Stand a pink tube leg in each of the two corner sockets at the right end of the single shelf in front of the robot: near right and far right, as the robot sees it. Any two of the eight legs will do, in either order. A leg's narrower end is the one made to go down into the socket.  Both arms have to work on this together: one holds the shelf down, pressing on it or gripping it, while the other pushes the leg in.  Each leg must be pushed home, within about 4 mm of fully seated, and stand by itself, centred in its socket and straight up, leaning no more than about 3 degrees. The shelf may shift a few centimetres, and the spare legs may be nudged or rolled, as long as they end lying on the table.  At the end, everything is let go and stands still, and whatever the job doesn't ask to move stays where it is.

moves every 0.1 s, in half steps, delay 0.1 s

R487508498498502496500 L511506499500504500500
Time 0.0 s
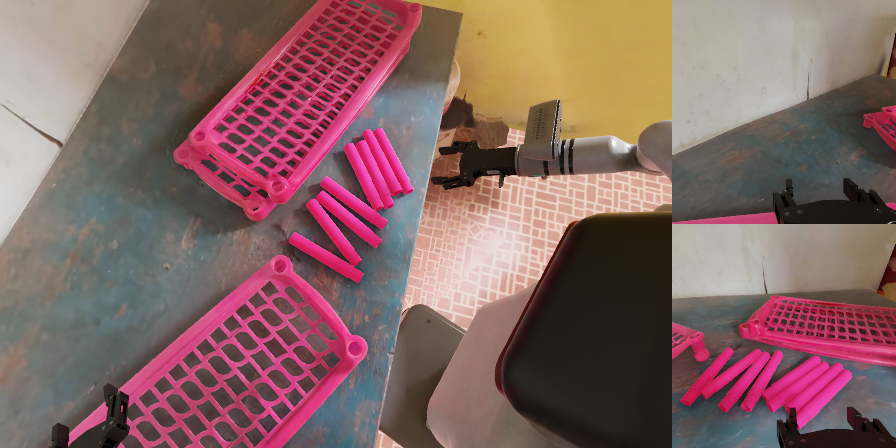C571 R549661337422558525532502595064e630604267 L418630233446558561576503565065e500619177

R474518494495504491500 L521512497497508499500
R453524489494504485490 L536520494496514497486
R442530490492504481490e481528533 L547526495496520497486
R444524494496502484493e476530536 L543526490496518497491e523496462
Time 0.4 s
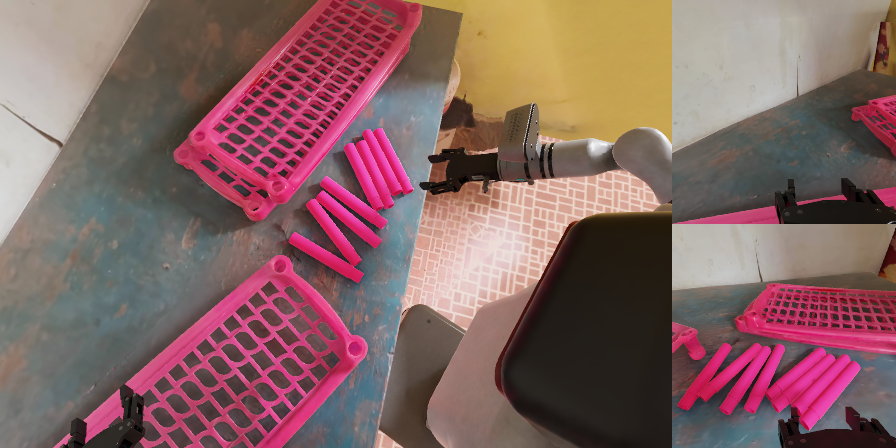C571 R543666334429566524536506593058e627607269 L423632233452559565582504558057e502619175

R444522494497504481490 L549528489496520497486e524494460
R437524489492506477491 L560532488495524498487
R440514490492504481495e440544553 L552530490495520496492
R445506491492506481492e443536570 L550530491495520496486
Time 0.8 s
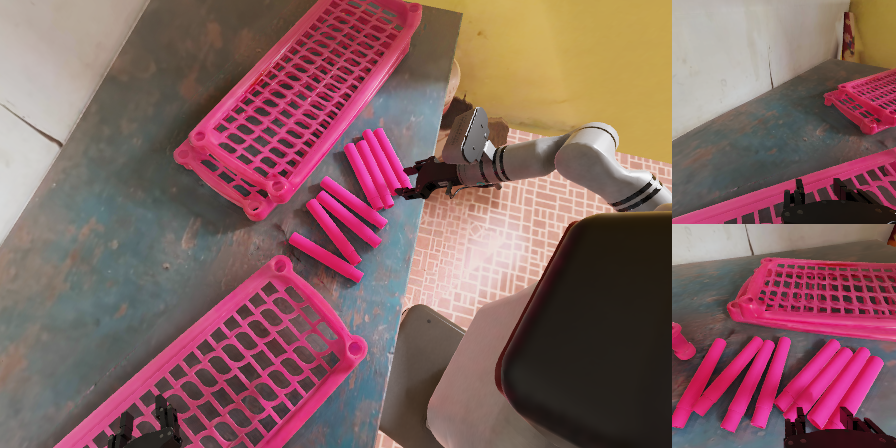C571 R531671332440577522542506591047e616616277 L434638231463561570590504544041e507619169

R451508493491506475493 L559534491496524497487
R452502492494502481500 L553530492496520497491
R454500491492504481494 L553528492495520496486e516492475
R457502492488508477494e413504591 L561532492495526496487e515490473
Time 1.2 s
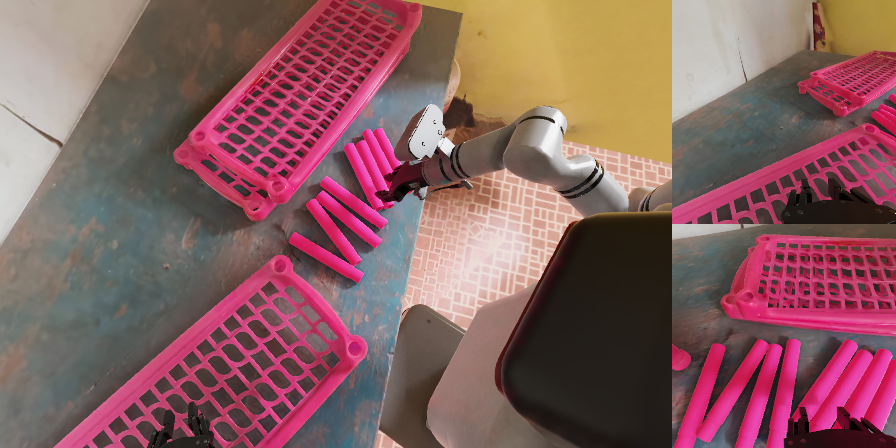C571 R523673331454587519548505588040e601622290 L445644230475564573596504529026e510618166

R458498489489504481500e429492591 L551530488496520497492
R468498499493502479500 L552530490496520497491
R471502497489506476500 L560534492495524496492
R469496494492504481500 L553530494495520496495
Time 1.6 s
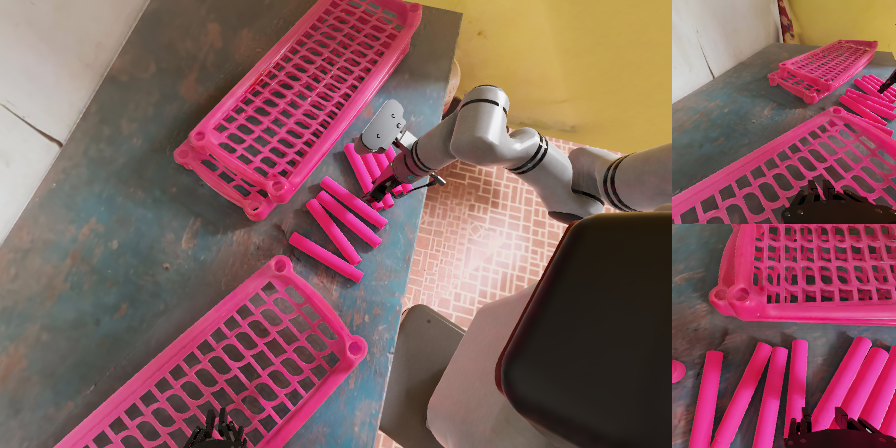C571 R515674329472595513555505584035e583620306 L458651229491566574600503509007e513617163

R473496492489506481500e436466558 L550532491495520498493
R478500494488508479500e436458562 L554538491496522497495
R480496504494504481500 L553536492495520496500
R487498500496502489500 L530520497498512496500
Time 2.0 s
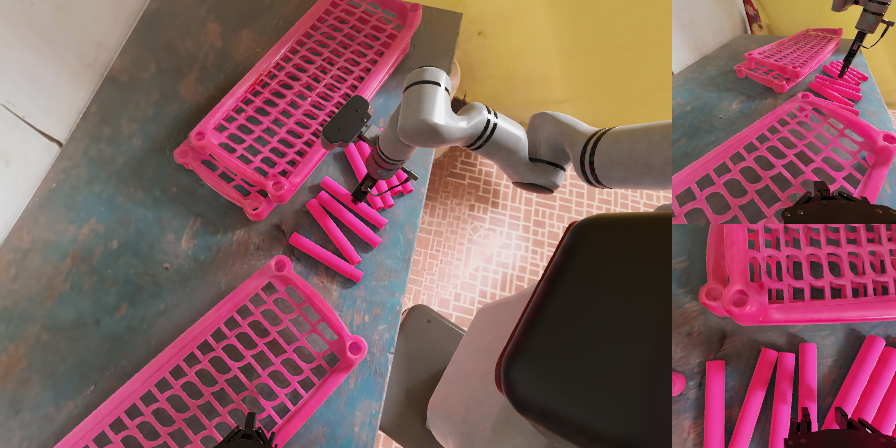C571 R511675328487599507559503580035e570615315 L468658227503569572600502494000e515617162

R488498500495502491500 L523518496499510498500
R493500499494504489500e474472528 L526520497497510499500
R488498500495504491500e475470530 L528520496496510497500
R491498505498502492500 L521518497499508498500e506496490
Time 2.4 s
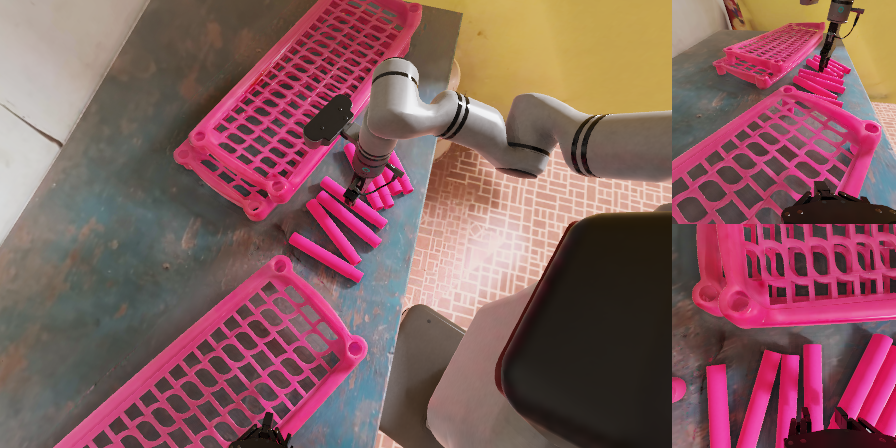C571 R509675327493600503561502579035e564611318 L472661227508570571599501488000e516617161

R493498504499502494500 L517516498499506498500e506494490
R493498499498502496500 L512512493
R496498500498502496500 L510508497498504501500
R496500500 L510508497
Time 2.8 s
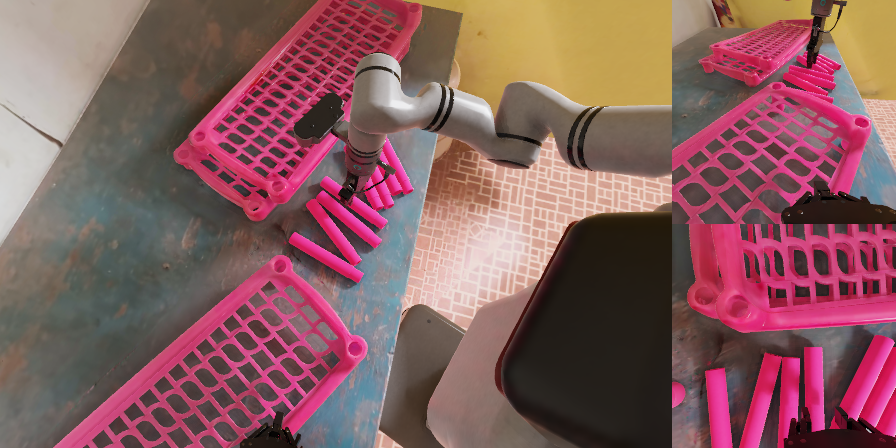C571 R508675327497600502562501578035e560607320 L476663226511570570599500483000e517616160

R496500500498502496500e492484514 L509508500500504500500
Re490482515 L508508498
R496496505498500496500 L509506500499504498500
L507506501
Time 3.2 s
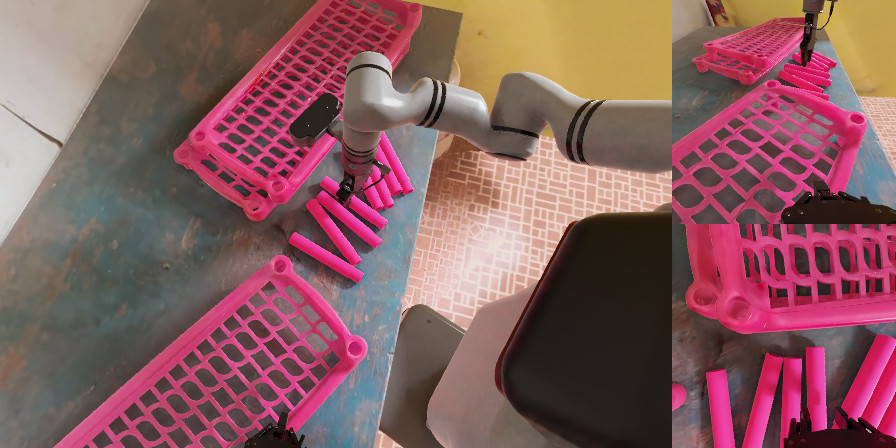C571 R508675327500600500563500577035e558605321 L478665226513570570598500481000e517616160

R496498502 L504504500
hold
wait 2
R503512501 L504518498
R505524502 L505534497
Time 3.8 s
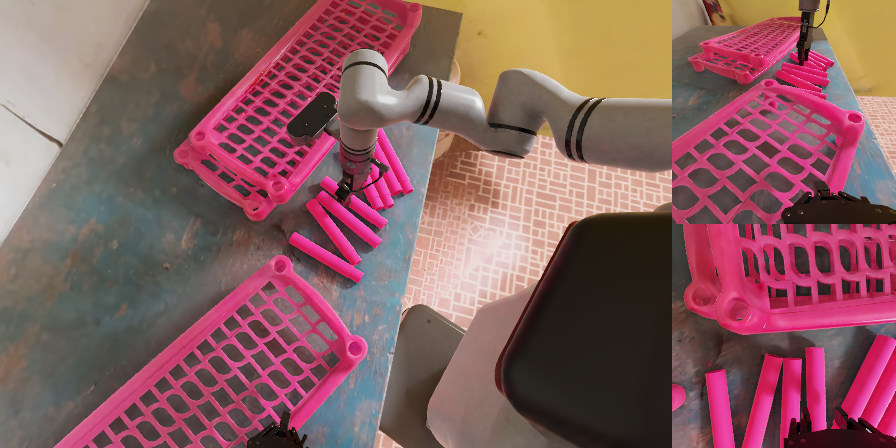C571 R507675327500600500563500578035e558604321 L478666226514571569598500480000e518616160

R509522500 L504528500
R505522497 L501518502
R502522499 L500516500
R502522499 L500516500
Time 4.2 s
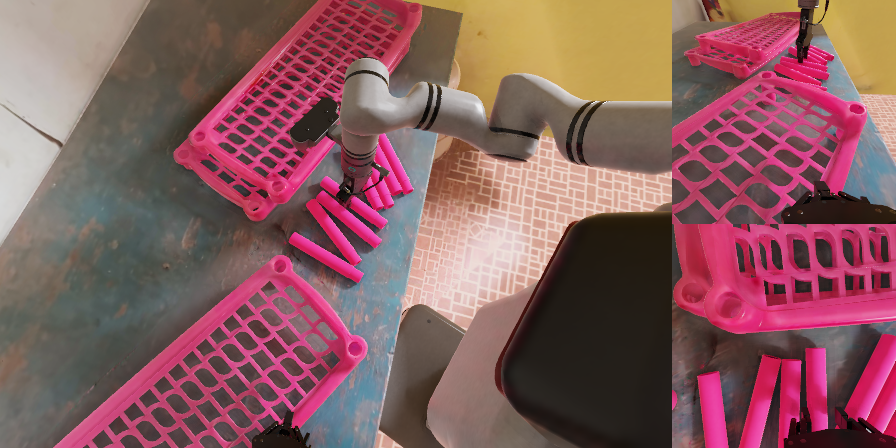C571 R508679327500600500563500577035e559606321 L479671226514571569598500480000e519617161

R502518499 L501512502
R501514497 L501508502e500494491
R502512499e505496509 L501508502e499494489
R502510499e506494511 L498510496
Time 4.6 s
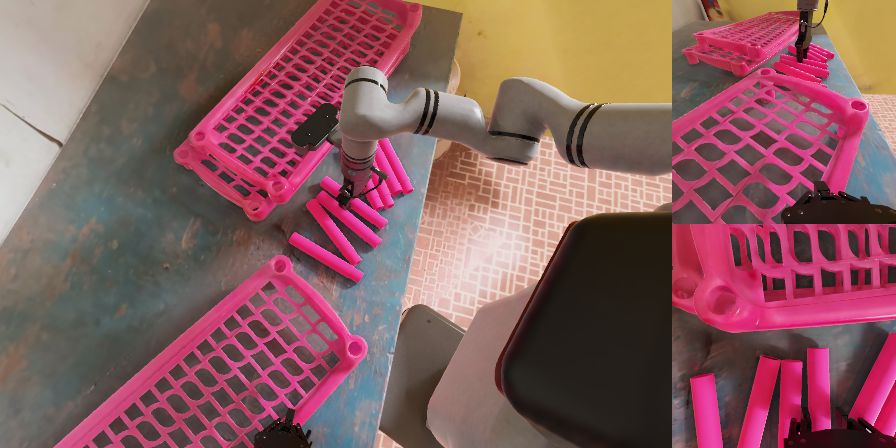C571 R508683327500600500563500578035e559606320 L479673226514571569598500480000e519617161

R501508502 L499510498
R501508502 L499510498
R502506499500502500465 L499508498
R502506499500500500465 L499506498
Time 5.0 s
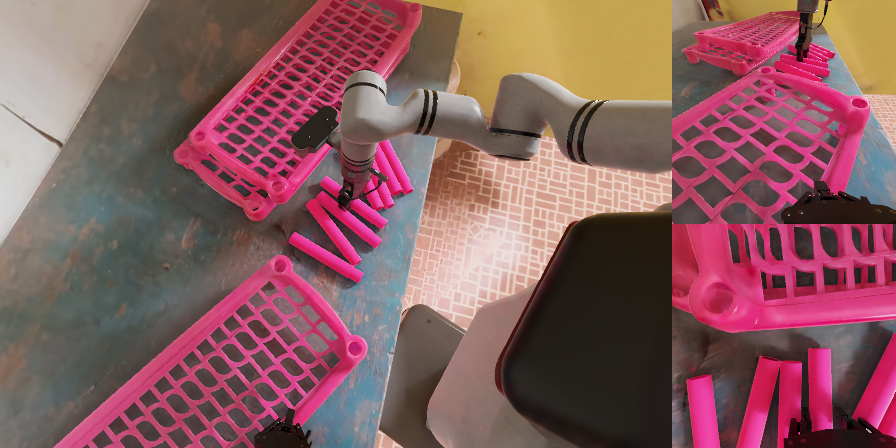C571 R508684327500600500564500577023e559606321 L479674226514570570598500480000e519616161

R502504499500500500478 L499506498
R502502499500500500479 L499508498
R502502499500500500479 L499508498
L498506496
L498506496
L498508496
L498508496
L500506496
R502490499 L500506496
R501476497 L498508496
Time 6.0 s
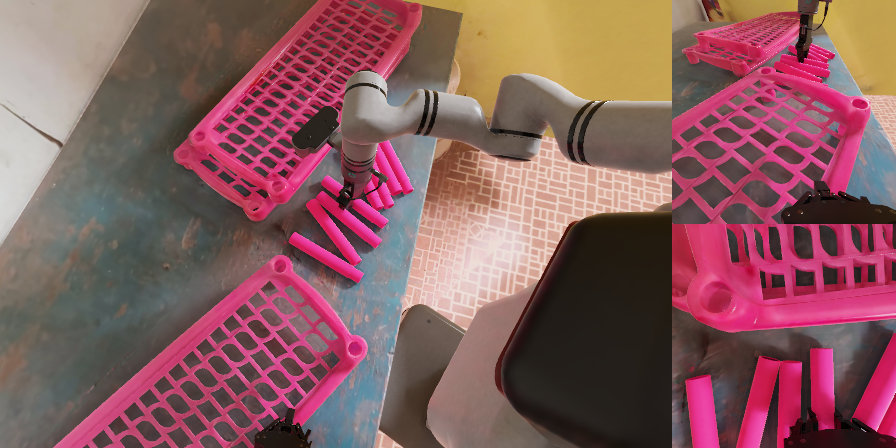C571 R508684327500600500563500577022e560606321 L479674226514570570598500480000e519616161

R494456494501498506490 L498508496
R486442492502494512490 L500506496
R481450483503490519490 L500506496
R476460477505488527490 L498508496
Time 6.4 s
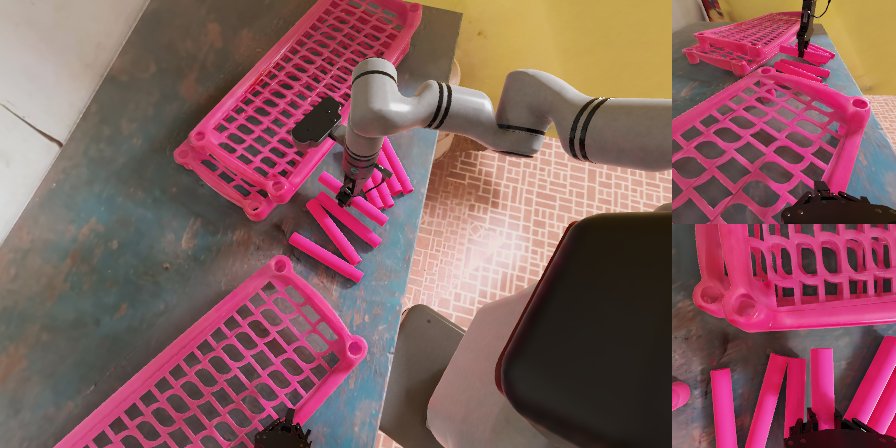C571 R505674325491600501560504580022e563607322 L479674226514570570598500480000e519616161

R475468470507486530490 L498508496
R474472469506484531490 L500506496
R470472466506484531490e546518497 L500506496
R472470470506486531490e546516497 L498508496
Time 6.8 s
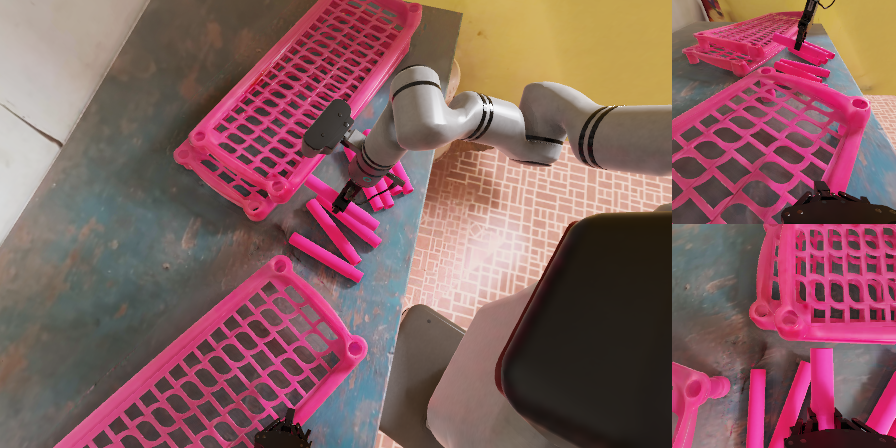C571 R500668319471596503550512586022e570611321 L479674226514570570598500480000e519616161

R471468472507486533490 L498508496
R471470472507486533490 L500506496
R471470468506484531490 L500506496
R469470469506484531490 L500508496
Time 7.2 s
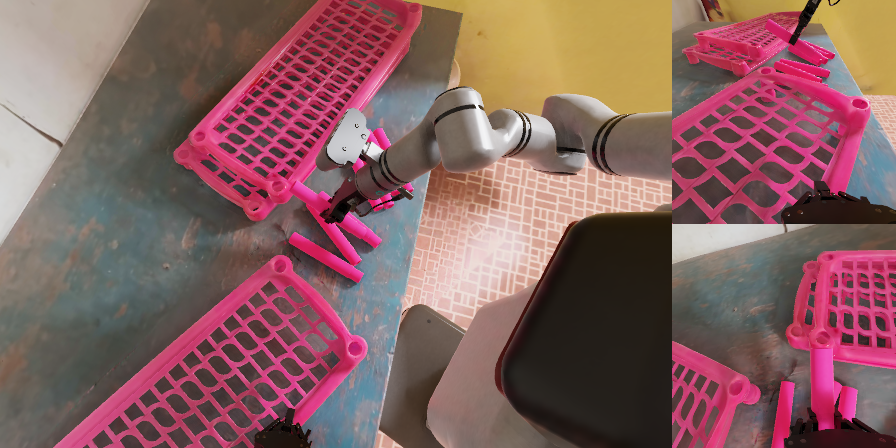C571 R493661312449586503536518592022e581614319 L479674226514570570598500480000e519616161

R469470469504486532490 L498508496
R471468468505486534490 L498506496
R471468468505486534490 L500506496
R471468468506486531490e550502487 L500508496
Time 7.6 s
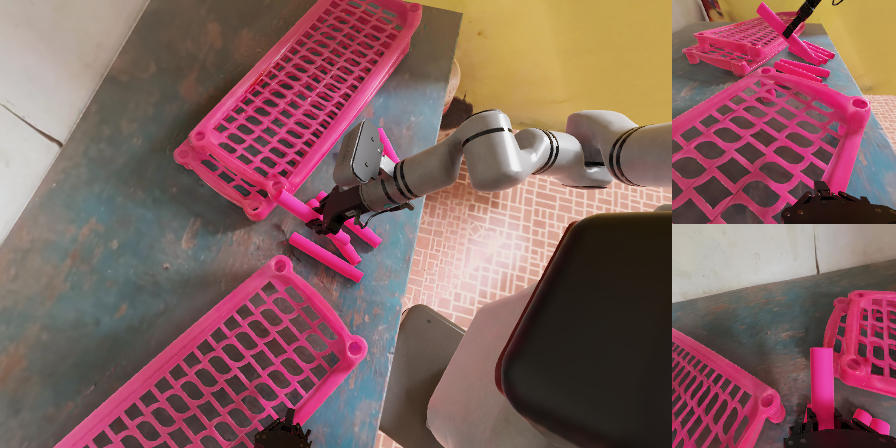C571 R485654305428569498518521596022e592617315 L479674226514570570598500480000e519616161

R472468470506486531490e544500489 L500508496
R471466472507484533490 L500506496
R472470474506486531490 L498506496
R473472471506486531490 L498508496
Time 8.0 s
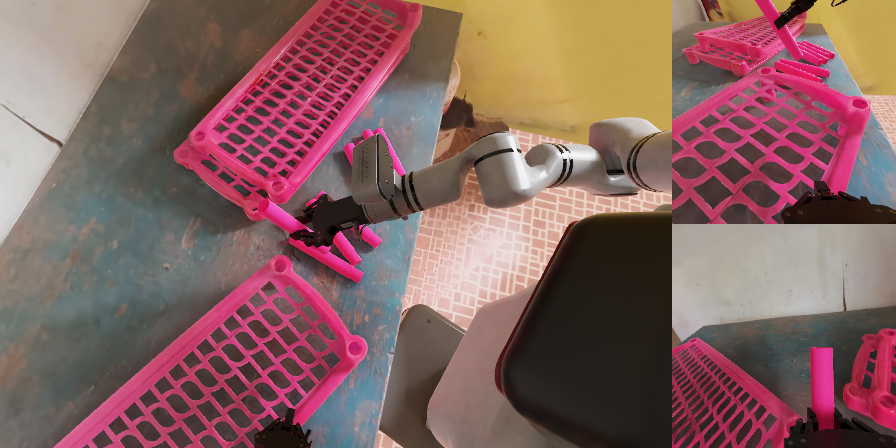C571 R480647299415553493503519598022e600617313 L479674226514570570598500480000e519616161

R476478472504486532490 L500508496
R479484478504486532490 L500506496
R481492483506486531490 L498506496
R482496485507484533490 L500508496
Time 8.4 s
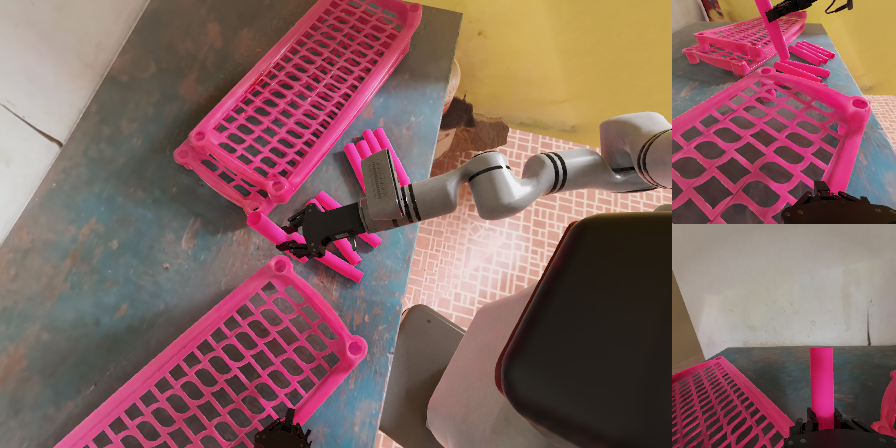C571 R474643293406532484489515598022e603615314 L479674226514570570598500480000e519616161

R489500492505490518490 L500508496
R491498496504492516490 L498506496
R489496488505490522490 L498506496
R490502490506490519490 L500508496
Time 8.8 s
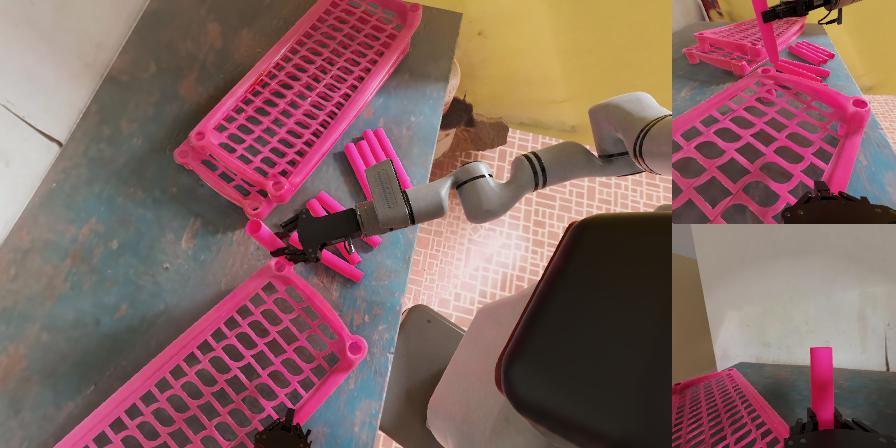C571 R472643290404516477478508597022e600613320 L479674226514570570598500480000e519616161

R493496492502494512490 L500508496
R493494492501496511490 L498506496
R492498490502494512490 L500506496
R492500489502492512490e469498510 L500508496
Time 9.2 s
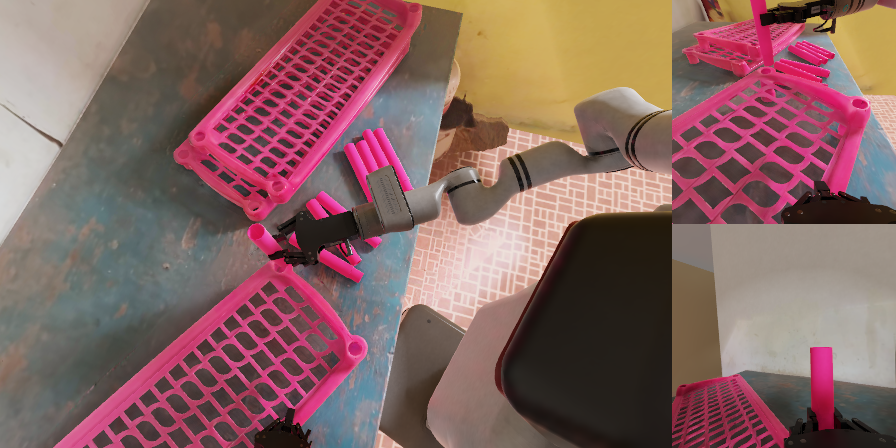C571 R471643289404507473474504596022e596613321 L479674226514570570598500480000e519616161

R492498489502492512490e466498509 L498508496
R491496491502494512490 L500506496
R494496494502496508490 L500506496
R497496495 L498508496
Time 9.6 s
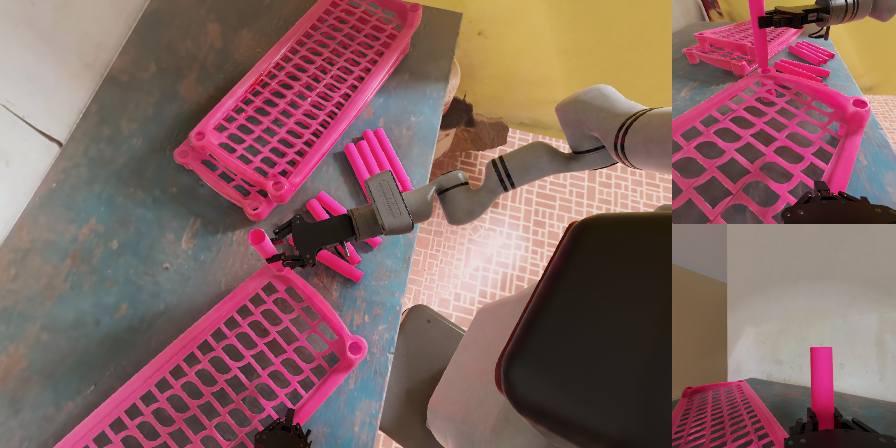C571 R470643288405501470470500595022e591613322 L479674226514570570598500480000e519616161

L500508496
L500506496
L498506496
L500508496
L500508496
L500506496
R508502498 L500506496
R514504497 L498508496
